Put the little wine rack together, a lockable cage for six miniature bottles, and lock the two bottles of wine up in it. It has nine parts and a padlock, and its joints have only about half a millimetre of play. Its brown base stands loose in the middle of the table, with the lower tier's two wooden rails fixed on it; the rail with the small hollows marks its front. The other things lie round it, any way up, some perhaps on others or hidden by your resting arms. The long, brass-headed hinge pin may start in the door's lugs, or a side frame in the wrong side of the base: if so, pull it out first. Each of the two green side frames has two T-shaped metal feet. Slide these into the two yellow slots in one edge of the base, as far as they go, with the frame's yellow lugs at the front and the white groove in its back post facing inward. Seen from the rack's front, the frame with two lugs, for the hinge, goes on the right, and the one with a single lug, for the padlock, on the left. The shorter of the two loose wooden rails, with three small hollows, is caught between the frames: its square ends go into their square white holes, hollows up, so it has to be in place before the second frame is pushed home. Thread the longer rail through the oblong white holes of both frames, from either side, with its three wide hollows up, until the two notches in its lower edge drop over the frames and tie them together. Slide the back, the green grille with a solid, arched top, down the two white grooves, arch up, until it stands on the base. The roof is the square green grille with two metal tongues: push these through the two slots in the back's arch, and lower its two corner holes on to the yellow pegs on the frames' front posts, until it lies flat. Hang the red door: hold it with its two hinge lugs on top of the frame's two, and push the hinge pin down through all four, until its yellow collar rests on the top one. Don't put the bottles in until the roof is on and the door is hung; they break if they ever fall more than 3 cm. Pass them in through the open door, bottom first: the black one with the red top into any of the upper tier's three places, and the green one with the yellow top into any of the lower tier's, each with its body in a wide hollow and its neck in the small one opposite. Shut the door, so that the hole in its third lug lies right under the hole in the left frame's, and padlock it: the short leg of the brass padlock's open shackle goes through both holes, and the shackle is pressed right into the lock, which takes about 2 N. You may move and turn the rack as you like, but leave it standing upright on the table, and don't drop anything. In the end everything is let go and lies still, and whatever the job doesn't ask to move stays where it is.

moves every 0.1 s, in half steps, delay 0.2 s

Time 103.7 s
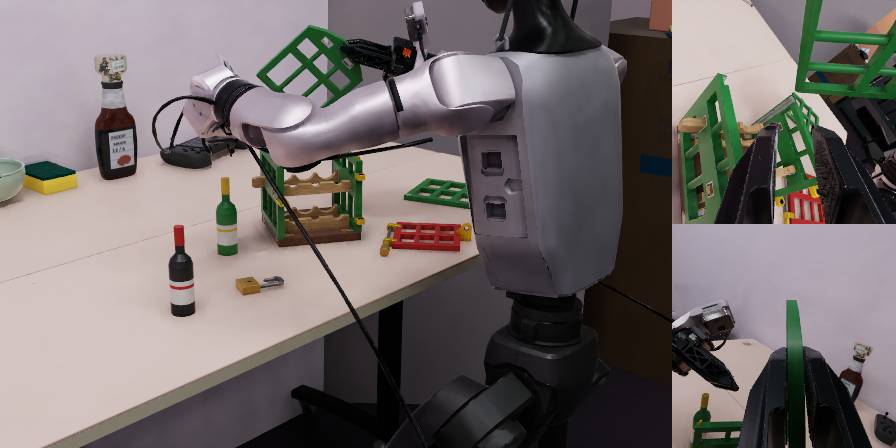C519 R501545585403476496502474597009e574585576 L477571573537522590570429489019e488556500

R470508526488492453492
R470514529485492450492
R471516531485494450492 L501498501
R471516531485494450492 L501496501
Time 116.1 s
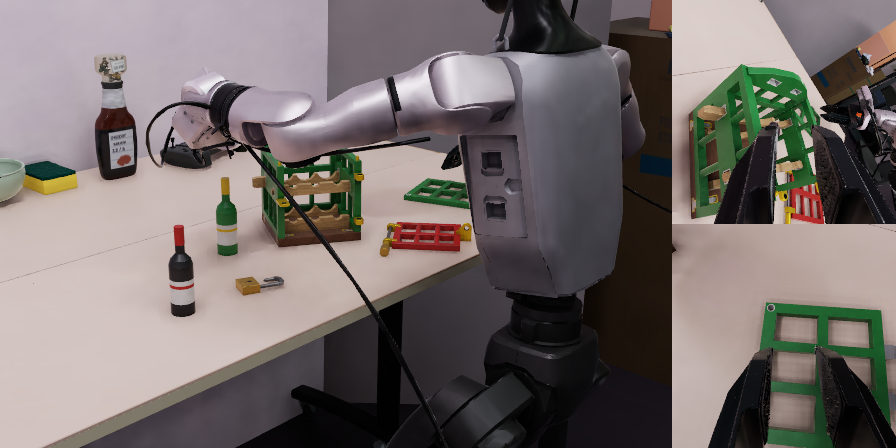C519 R548602624432568526535499594027e605576581 L475573572537524590568427491019e488555502

R528524509500508494500
R525522509499508496500
R524520507499506496500
R525520506500506494500
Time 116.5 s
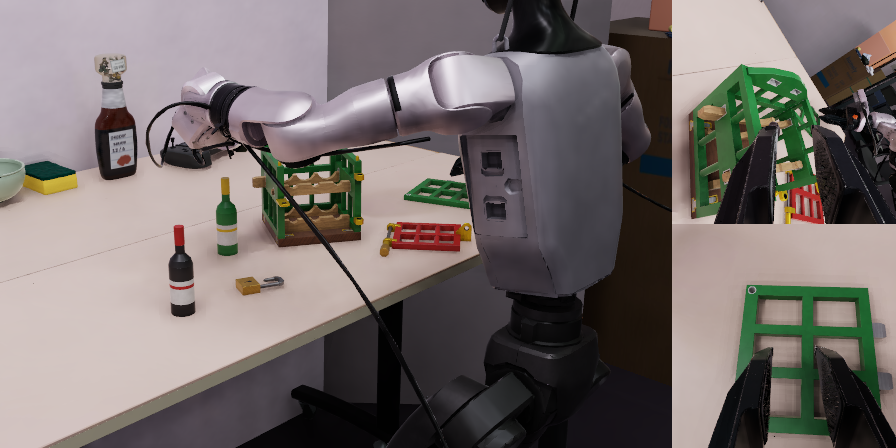C519 R551605626433569529539499592027e607576580 L475573572537524590568427491019e488555502

R525520506499506493500
R524518505497506494500
R520516503499506496500
R516512502
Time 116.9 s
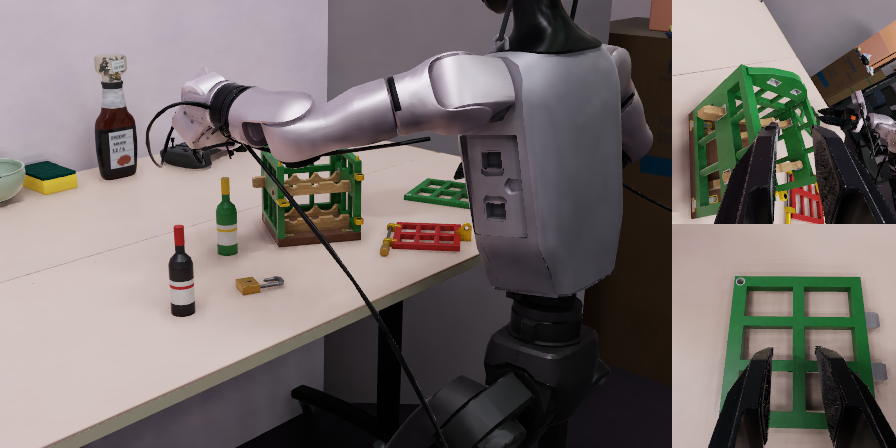C519 R553607627435569531541498591027e607577579 L475573572537524590568427491019e488555502

R514510500
R513510499
R514510497
R513510499
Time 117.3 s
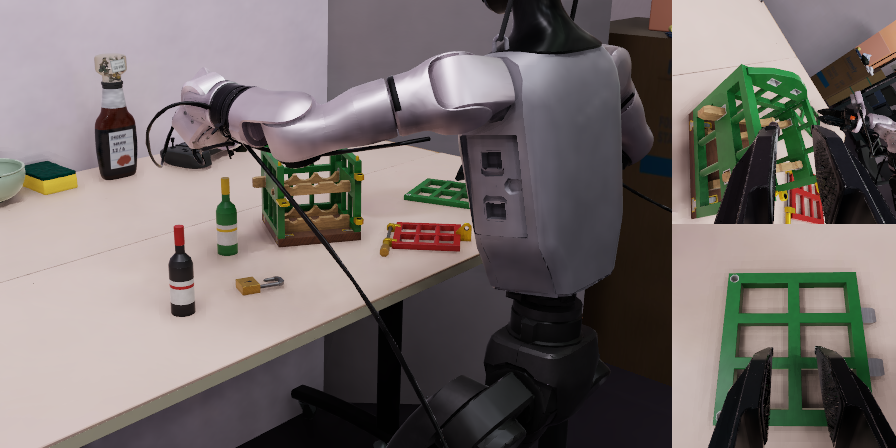C519 R554607628435569531542498591027e607577579 L475573572537524590568427491019e488555502

R507506499
R504504499
R504502499
hold
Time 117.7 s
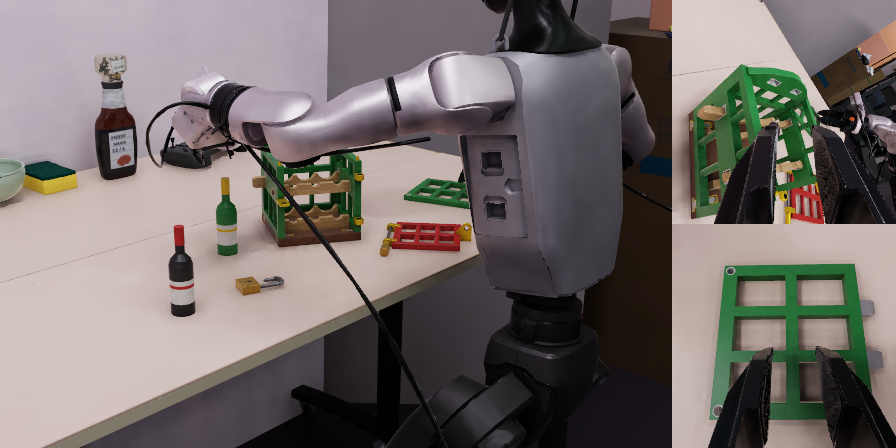C519 R555608627436570532543498590027e608577579 L475573572537524590568427491019e488555502

hold
hold
R491510503
R484518507
R483522508
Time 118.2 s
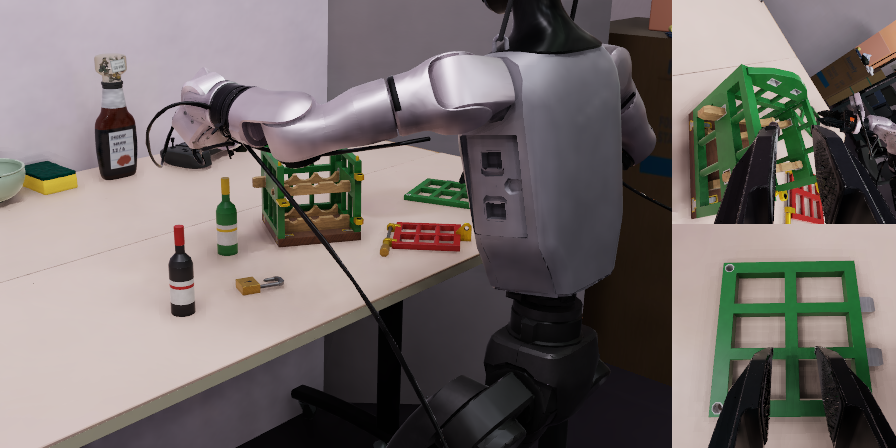C519 R555608627436570532543498590027e608577579 L475573572537524590568427491019e488555502

R486522505
R486518505
R486514505
R490510504
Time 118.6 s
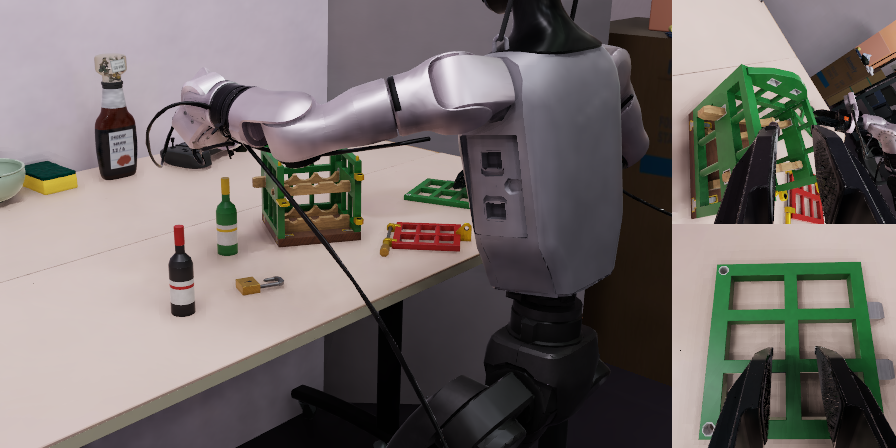C519 R553612629436570532543498590027e605578579 L475573572537524590568427491019e488555502

R491510503
R489512503
R484512504
R489510503
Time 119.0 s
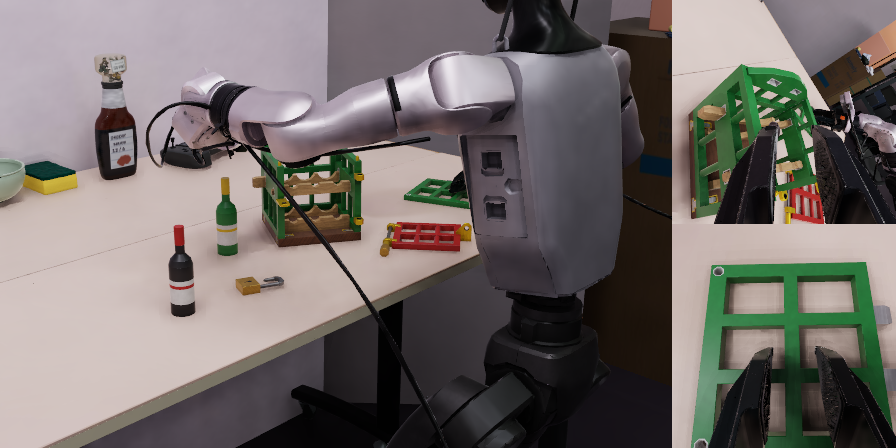C519 R551613630436570532543498590027e604579580 L475573572537524590568427491019e488555502

R496506501
R497502500
R499502499499498499473
R499502499499498499473
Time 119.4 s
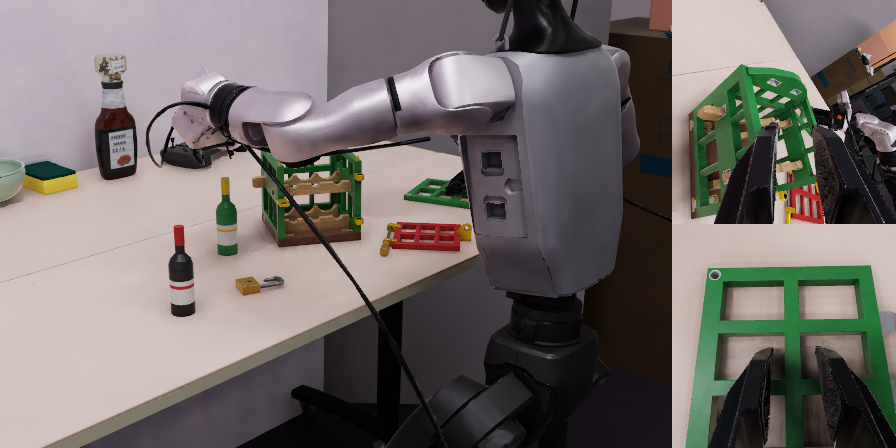C519 R550614630436570532543498590027e603579580 L475573572537524590568427491019e488555502

R499502499499500499488
R499502499499500499491
R499502499499500499491
R499502499499500499491
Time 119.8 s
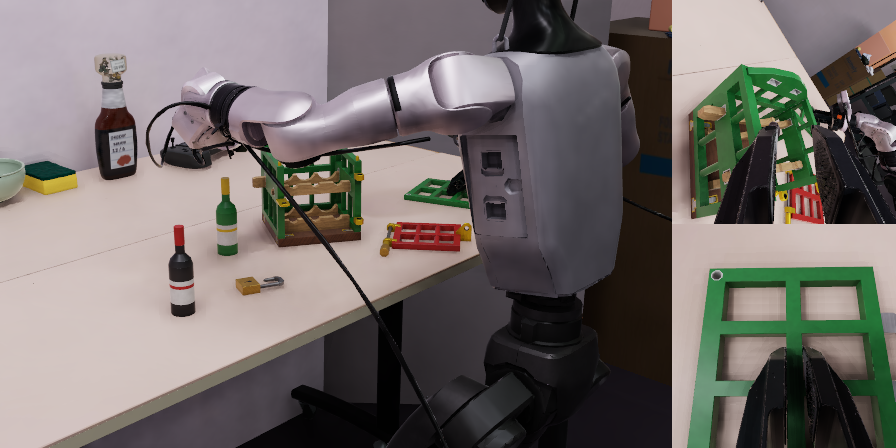C519 R550614630436570532543497590010e603579580 L475573572537524590568427491019e488555502

hold
hold
hold
hold
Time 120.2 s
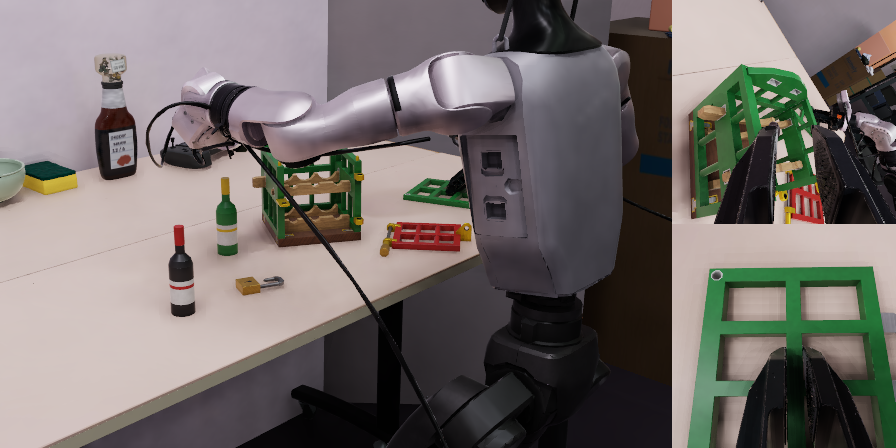C519 R550614630437570532543497590010e602579581 L475573572537524590568427491019e488554501

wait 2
R499480499 L511468492494502514500
R496458499500498500492 L521436485487504527500
R489452494499496501491 L533416482487508532500
R476452493500494506491 L537420487487510529500
R478466491500494506491 L527446488488508520500
R469456485497490506491 L516474493494504508500
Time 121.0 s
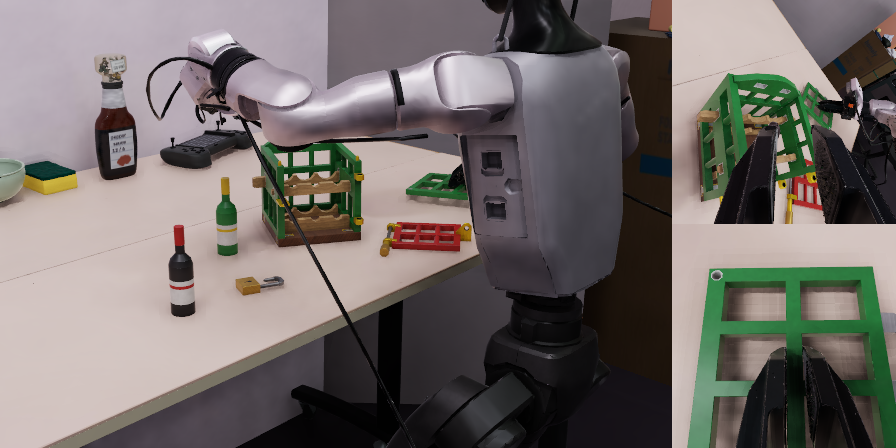C519 R550610629439573530542498591010e602577583 L478561569533538586581441495019e487548498

R458440477496488504491 L506496494
R448430467493484501491
R448436458490484501491
R450440457489484500491
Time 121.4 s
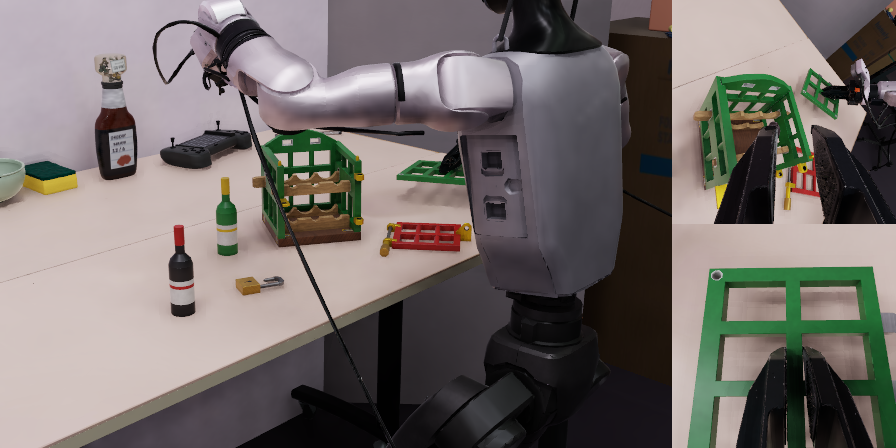C519 R544601626437573525537500593010e599574586 L480558568533542585583444495019e487545498

R467460468493488501491
R468460470493488498491
R462454464492486500491
R450440457490484501491
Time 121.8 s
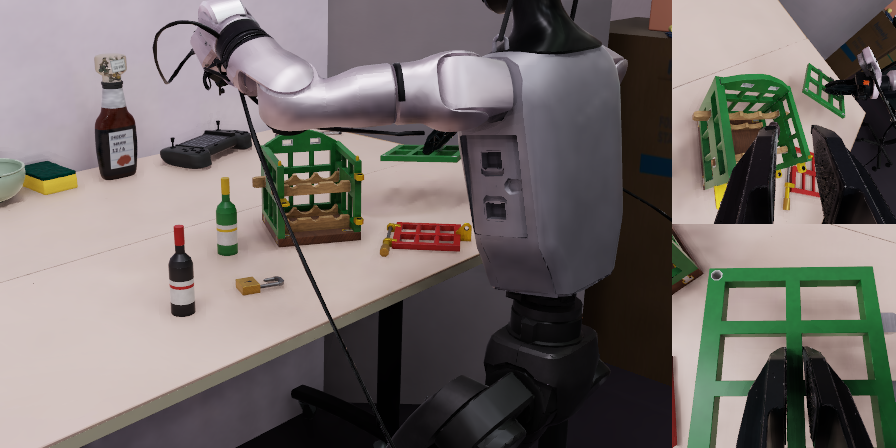C519 R537594621437576517531505595010e593569591 L480557568533541585583444495019e487545497

R469464468493490501491
R469466466492488500491
R463460458492486500491
R449446444487482501491
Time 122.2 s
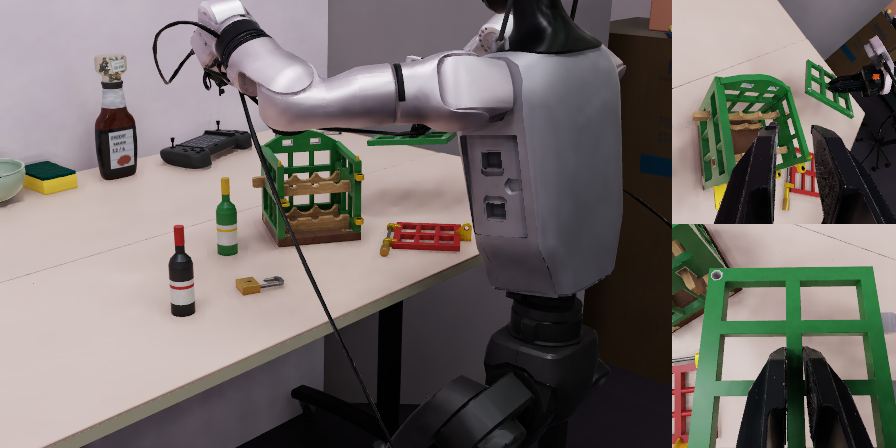C519 R531586616437577510525508596010e587563594 L480557568533541585583444495019e487545497

R465468453487486501491
R468472453487486501491
R461464451491484503491
R450450440490480504491
